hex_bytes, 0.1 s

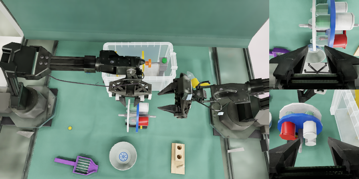R 113 758 282, -84 53 6, 6 -2 100, 53. L -9 746 270, -4 98 -21, 100 3 -5, 29. Camera 924, 1 92 40, 100 -1 0

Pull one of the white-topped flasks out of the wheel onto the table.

7FB80184B7FD7FA7FC4E181E7F18308017AE7FA9A6
